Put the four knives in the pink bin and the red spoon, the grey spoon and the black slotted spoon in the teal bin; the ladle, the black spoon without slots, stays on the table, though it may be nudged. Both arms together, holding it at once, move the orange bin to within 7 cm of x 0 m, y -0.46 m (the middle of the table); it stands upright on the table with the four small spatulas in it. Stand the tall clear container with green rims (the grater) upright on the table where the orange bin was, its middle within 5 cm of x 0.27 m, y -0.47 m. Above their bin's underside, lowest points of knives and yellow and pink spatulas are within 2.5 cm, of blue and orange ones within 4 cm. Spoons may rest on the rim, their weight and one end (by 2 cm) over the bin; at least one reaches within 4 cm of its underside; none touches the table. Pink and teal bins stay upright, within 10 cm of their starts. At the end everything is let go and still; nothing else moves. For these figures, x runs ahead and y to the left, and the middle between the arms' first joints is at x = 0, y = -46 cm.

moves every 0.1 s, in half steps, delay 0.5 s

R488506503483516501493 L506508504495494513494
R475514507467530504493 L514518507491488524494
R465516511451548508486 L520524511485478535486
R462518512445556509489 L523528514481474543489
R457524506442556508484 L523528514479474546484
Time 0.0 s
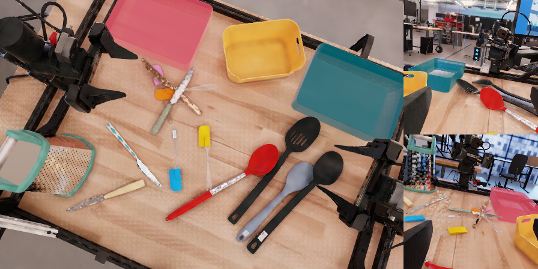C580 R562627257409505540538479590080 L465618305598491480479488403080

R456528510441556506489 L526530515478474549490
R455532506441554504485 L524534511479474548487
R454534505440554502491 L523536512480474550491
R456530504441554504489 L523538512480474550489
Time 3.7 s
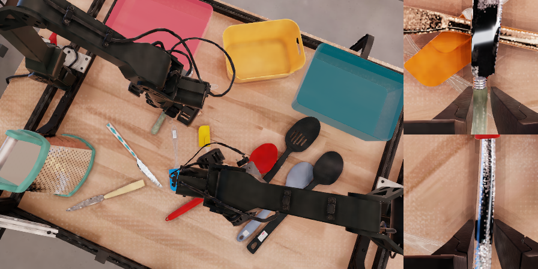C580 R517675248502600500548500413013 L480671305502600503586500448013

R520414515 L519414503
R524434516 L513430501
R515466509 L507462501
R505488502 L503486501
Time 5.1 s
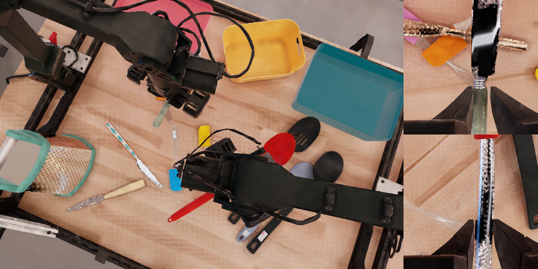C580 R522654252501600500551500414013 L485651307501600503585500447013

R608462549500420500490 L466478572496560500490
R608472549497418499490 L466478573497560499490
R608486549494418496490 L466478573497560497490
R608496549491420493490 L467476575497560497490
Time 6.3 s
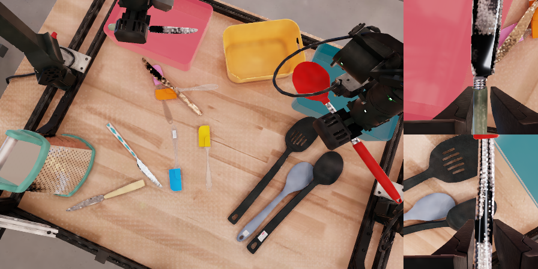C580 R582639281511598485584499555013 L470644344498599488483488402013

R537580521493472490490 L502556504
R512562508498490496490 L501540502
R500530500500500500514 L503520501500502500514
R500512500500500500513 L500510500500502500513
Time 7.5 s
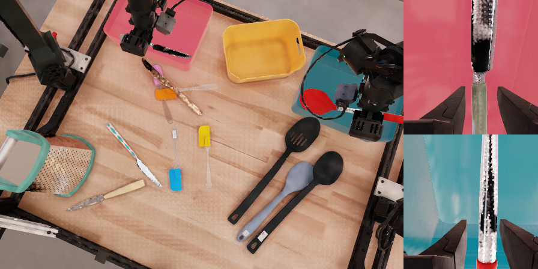C580 R607664292537592486536500593025 L468671347495599487471486405024

R500486500501500502500 L509420476501512497500
R498478501502500504500 L522394451501522497500
R499476498501500506500 L530388433501530497500
R500470500504500509500 L544414405500542496500
R500466500505500511500 L556444388500548496500
R498462501507500517500 L565482378502552495500
R498460501507498521500 L564504376502552495500
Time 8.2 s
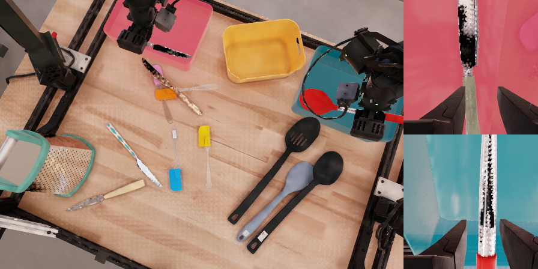C580 R607661292537592486536500593025 L471658343495599488464487408024

R497460499508498523500 L563516373502554495500
R496462500508500523500 L565514374502554495500
R496464500508500523500 L567514373504554494500
R497466499507500521500 L568514375503554492500
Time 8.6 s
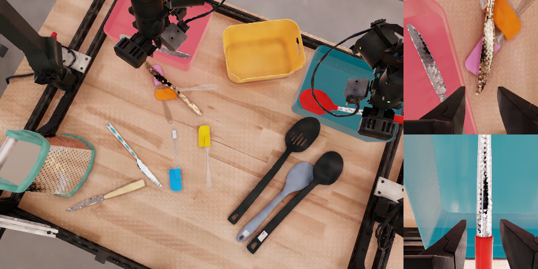C580 R607655292530595489536499593025 L481645320494599490436489424024

R498470501505500517500 L566514376504554494500
R498474501506500515500 L563514375502554495500
R498480501506500513500 L556512393502546495500
R498482501505498511500 L547510412502540495500
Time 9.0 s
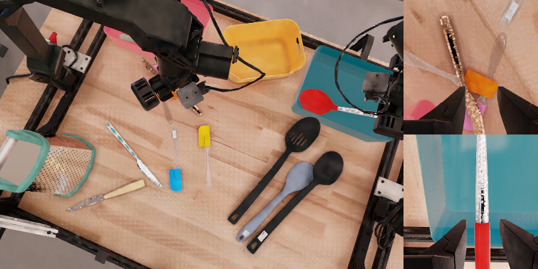C580 R606647292514599494536500593025 L493649293495600493412493453024

R498490501 L528506453501522497500
L507502486500506500500
hold
hold
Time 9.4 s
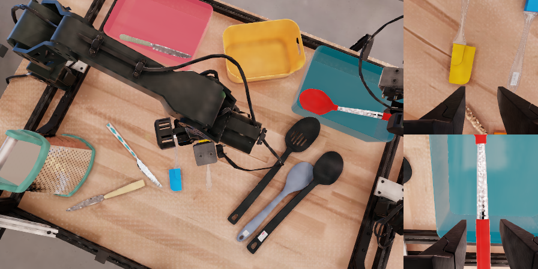C580 R606642292503600498536501593025 L503652268497600496401497488024

hold
hold
hold
L505538496500498500500
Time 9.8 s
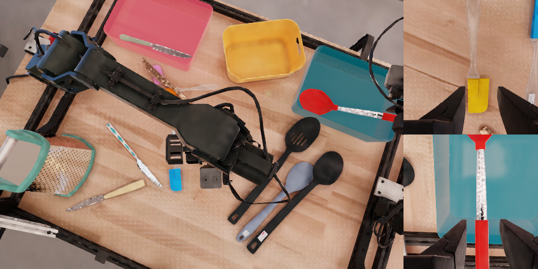C580 R606640292501600499535501594025 L506653263498600497400498496024

L509572492500496500500
L508588494
L506586498501496502500
L504558498
L501540502
L500518500500500500476
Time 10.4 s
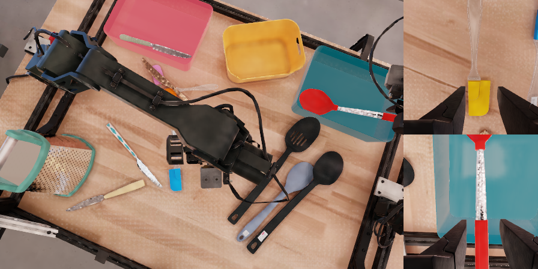C580 R606640292501600499535501594025 L507660262498600497400498495024

L500508500500500500476
L502500499500500500487
L501502502500500500493
L501478502500500500493
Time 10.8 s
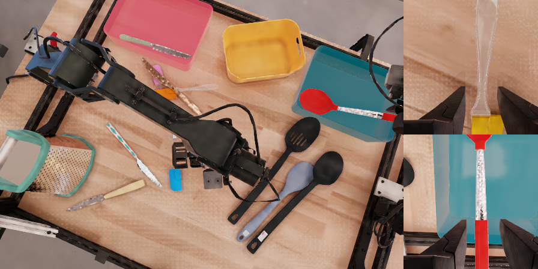C580 R606640292501600499535501594025 L507672262498600497400498493024

L499456503500500500493
L504420509498500496493
L507396517498500494493
L512402523497500493493
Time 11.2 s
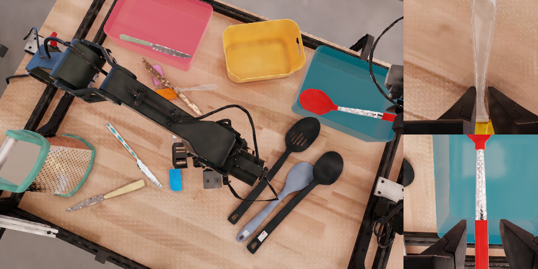C580 R606640292501600499535501594025 L507673262498600497400498493008

L510422524497500493493
L506462515
L504486505
hold
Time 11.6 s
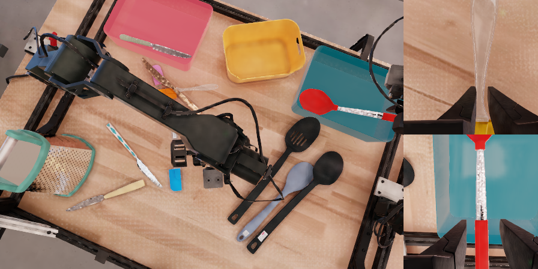C580 R606640292501600499535501594025 L509659263500600496400500493008

hold
hold
hold
L525486522494480492493
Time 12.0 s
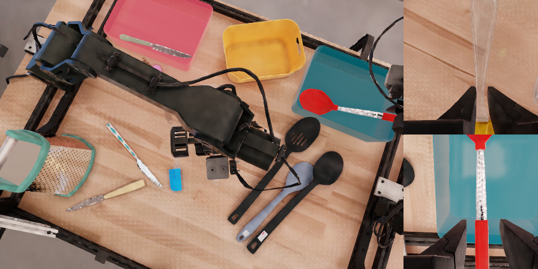C580 R606640292501600499535501594025 L510649266503600495400502493008

L549474542487462484493
L573464564480442478493
L583462571475434478493
L582462580474428476493
L578464586475426478493
L569476590477426482493
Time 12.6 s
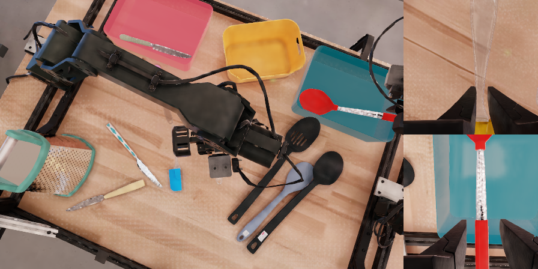C580 R606640292501600499535501594025 L515647270509599492402507480008

L564482599476424484493
L552496610478424490493
L541506615478424494493
L528540610482432503493
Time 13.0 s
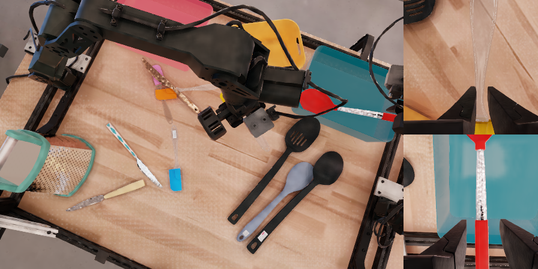C580 R606640292501600499535501594025 L533639287531594486425515435008

L520570602484440509493
L511598567490460511493
L506612539492478512493
L503592512498492510493
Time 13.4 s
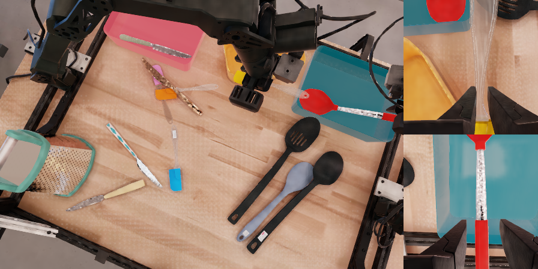C580 R606640292501600499535501594025 L545638311544590493469507405008

L502564504500498504493
L503528501500498500514
L500512500500500500512
L501502502500500500510
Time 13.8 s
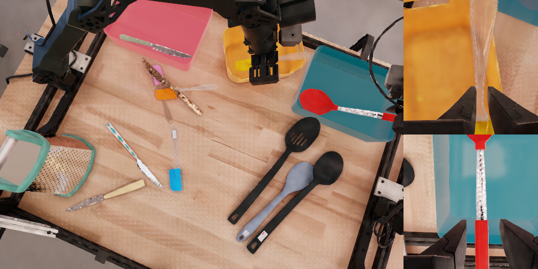C580 R606640292501600499535501594025 L547655327539592500500500400008

hold
hold
hold
hold
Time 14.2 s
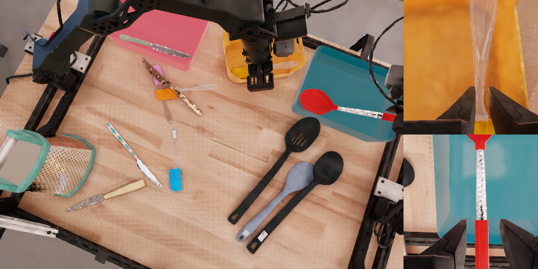C580 R606640292501600499535501594025 L547664327536593500501499400018

R474506485498526501500 L492472497501502502500
R448514470498550501500 L482446495501506502500
R424520455498572501508 L468422487503514503500
R415522450499582503508 L456412480504520505500
R409522446497586503508 L430438469505528511506
R409522446497588503500 L412466464507534517506
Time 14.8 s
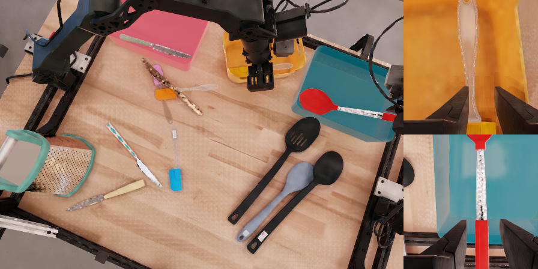C580 R605641291501600499539501592025 L547663327536593500501499400019

R410522447499586503505 L402502460507538521507
R410524447498586501500 L399516459508540523500
R410522447498586501500 L399522457509540520500
R410520447497588503500 L399522459509540520500
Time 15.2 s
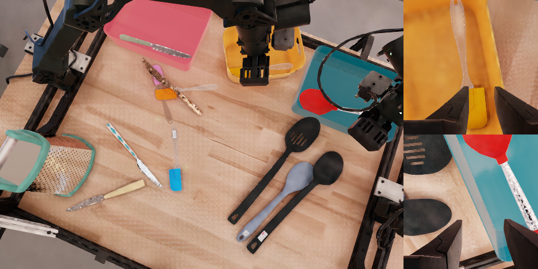C580 R588645283501600499582500558033 L539647323532595497488501401021

R408520448497588503500 L399522459509538520500
R407522446496588502500 L400520460506538519500
R421518453498574501500 L417516468506532515500
R433516461499562503500 L434512474505526511500
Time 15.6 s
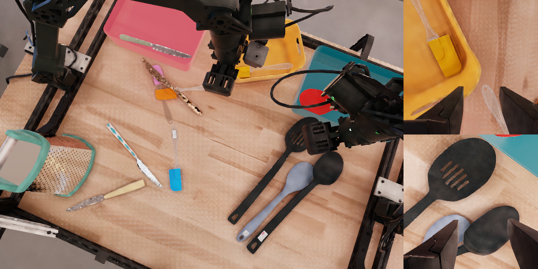C580 R571649272501600499600499501038 L519649314517598495461502408028

R466508482498534501500 L466506486503514507500
R489502494500510500500 L488502497
hold
hold
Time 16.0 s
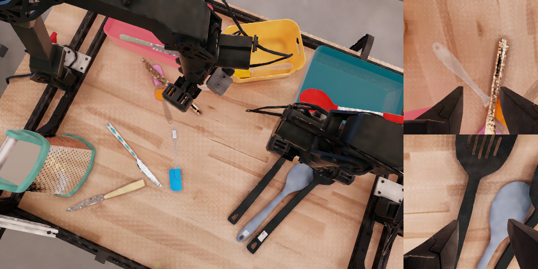C580 R554653262501600500583499445038 L500652305504600496438499422028

hold
hold
hold
L501536502
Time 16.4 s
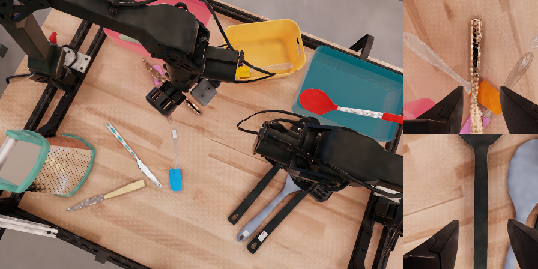C580 R550654260501600500575499434038 L496653303500600497434498425028

L502572504499498498500
L502590506
L502584504
L503558501
L502536499
L502516499500500500472
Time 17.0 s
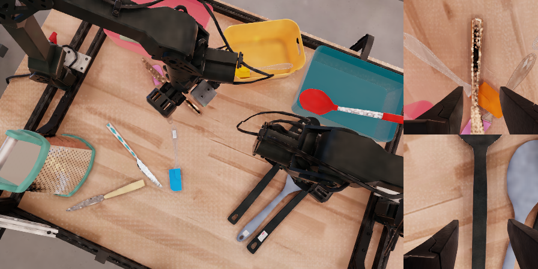C580 R550654260501600500575499434038 L495660303501600497434498425028

L501508502501500502472
L501502502500500500484
L501500502500500500489
L498482501500500500489
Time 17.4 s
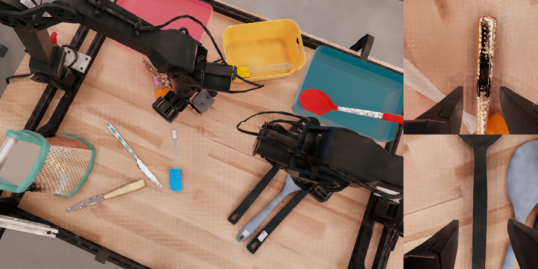C580 R550654260501600500575499434038 L495672304501600497435499424028

L498462501500500500489
L498428510
L492408517
L492414523
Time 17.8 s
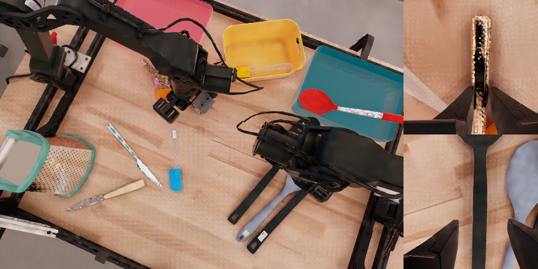C580 R550654260501600500575499434038 L496673304501600497434499425012

L489434524
L496466515
L498488505
hold
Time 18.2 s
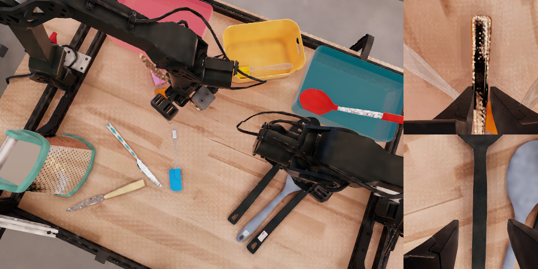C580 R550654260501600500575499434038 L495661305501600497435499424012

hold
hold
L496496541499478498490
L492492582498458496490
